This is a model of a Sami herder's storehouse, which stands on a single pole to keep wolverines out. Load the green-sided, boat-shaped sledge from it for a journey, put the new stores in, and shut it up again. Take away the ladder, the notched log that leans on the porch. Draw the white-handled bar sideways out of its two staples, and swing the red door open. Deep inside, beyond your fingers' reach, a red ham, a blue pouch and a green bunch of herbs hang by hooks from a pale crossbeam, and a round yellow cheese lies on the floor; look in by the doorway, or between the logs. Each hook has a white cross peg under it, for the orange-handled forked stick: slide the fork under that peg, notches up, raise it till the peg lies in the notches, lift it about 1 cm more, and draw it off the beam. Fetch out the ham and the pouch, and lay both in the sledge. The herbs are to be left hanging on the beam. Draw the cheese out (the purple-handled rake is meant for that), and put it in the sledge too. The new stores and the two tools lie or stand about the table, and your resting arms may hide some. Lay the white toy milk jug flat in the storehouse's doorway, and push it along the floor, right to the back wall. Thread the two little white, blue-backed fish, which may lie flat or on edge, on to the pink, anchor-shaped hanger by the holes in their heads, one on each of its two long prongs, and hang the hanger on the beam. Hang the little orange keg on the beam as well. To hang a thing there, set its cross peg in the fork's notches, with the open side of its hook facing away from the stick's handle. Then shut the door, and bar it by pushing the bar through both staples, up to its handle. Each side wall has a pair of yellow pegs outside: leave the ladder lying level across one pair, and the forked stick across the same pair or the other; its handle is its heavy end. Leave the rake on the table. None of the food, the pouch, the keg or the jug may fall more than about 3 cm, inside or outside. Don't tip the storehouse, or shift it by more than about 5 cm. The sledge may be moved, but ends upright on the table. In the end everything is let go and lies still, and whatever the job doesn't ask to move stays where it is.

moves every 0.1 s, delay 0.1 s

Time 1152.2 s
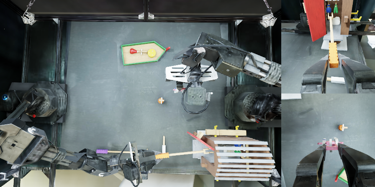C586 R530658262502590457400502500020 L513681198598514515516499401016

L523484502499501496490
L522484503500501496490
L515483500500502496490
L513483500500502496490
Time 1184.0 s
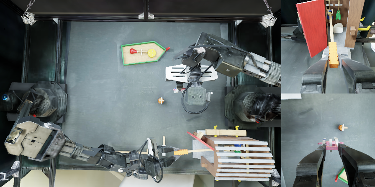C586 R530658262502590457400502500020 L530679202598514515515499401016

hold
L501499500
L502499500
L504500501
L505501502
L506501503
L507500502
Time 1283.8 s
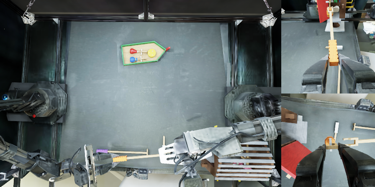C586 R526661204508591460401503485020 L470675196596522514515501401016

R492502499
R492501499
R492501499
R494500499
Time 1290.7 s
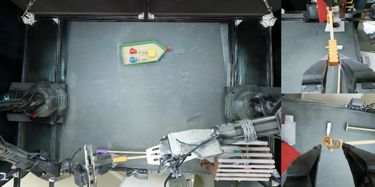C586 R517663203509591460401503485037 L470675196596522514514501401016

R498489504
R498484506
R497477509
R498472512
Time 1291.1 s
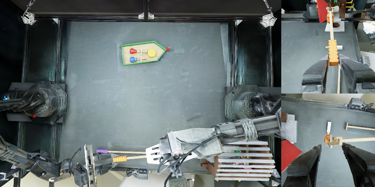C586 R517660204510591460401504485037 L470675196596522514514501401016

R499468515500503500500
R500468519501505500500
R504476522503511499500
R508484525504517498500
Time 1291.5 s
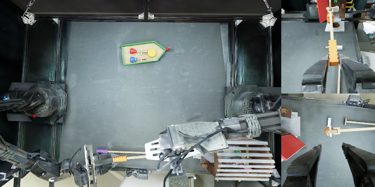C586 R517652210510591461401506489037 L470675196596522514514501401016

R511489527505520498500
R513494528506521498500
R513497528506521497500
R513497527506521498500
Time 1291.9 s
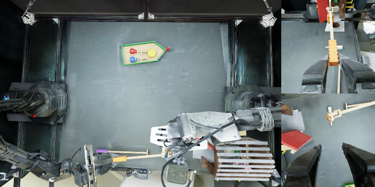C586 R520649219505594465401510513037 L470675196596522514514501401016

R513498528506521497500
R513498528506521497500
R509498518504514498500
R509498517504512499500
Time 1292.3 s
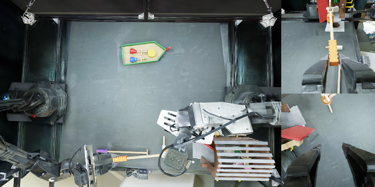C586 R524649229501596471408513538037 L470675196596522514514501401016

R509499516503512498500
R509499518504513498500
R506498512503509499500
R506499509502507499500
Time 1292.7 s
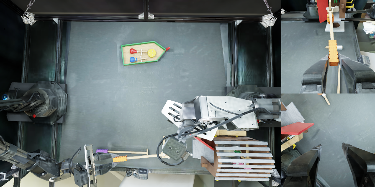C586 R527649234500597475415513551037 L470675196596522514514501401016

R506499508502507499500
R506498509502507499500
R506498509502507500500
R506499509502507499500
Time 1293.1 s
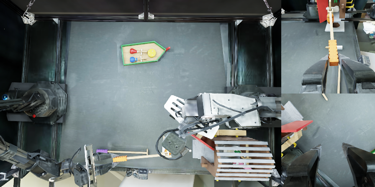C586 R528649236500597477419513557037 L470675196596522514514501401016

R505499509502507499500
R505499507502505500500
R503499504501503500500
R503499502
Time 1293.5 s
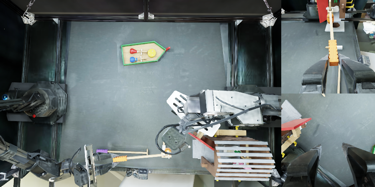C586 R529648239499598479424513563037 L470675196596522514514501401016

R502500501
R501500501
hold
hold
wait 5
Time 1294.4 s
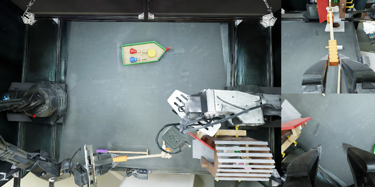C586 R530648239499598479424513564037 L470675196596522514514501401016

hold
hold
R500500500500503500482 L504500500
R500500500500506499482 L510500500
R500500500500512498489 L520500499
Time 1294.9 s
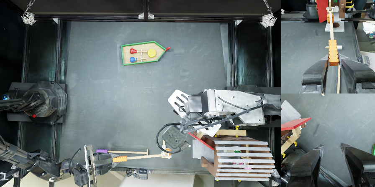C586 R530648239499598479426513566026 L471675196597522514514501401016

R500500500499517496500 L530500501
R500500499499520496500 L535499502
R500500500499521496500 L536499501
R499500499499521496500 L536499500
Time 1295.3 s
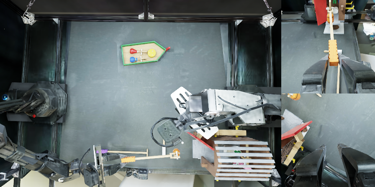C586 R531648239498598479443516581020 L480676196596522514514501401016

R499500500499521496500 L536499500
R499500500499521496500 L536499501
R499500500499521496500 L537498501
R499501500499521496500 L536498502
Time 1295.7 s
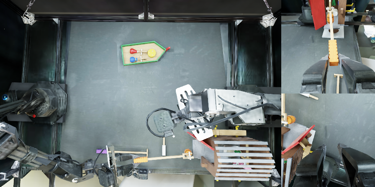C586 R531648239498598479468519593020 L491676195596523514514501401016

R499500500499521496500 L535497502
R499500500499521496500 L534496502
R499501500499521495500 L534496503
R499500500499521496500 L534496504
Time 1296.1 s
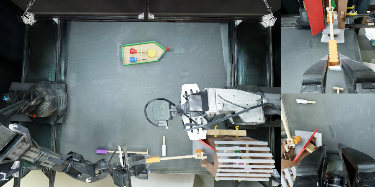C586 R531648238497598479492521598020 L501677195596523514514501401016

R499500500499521496500 L534495504
R499501500499521496500 L531492506
R499501500499521496500 L528490508
R499501500499521496500 L525487509
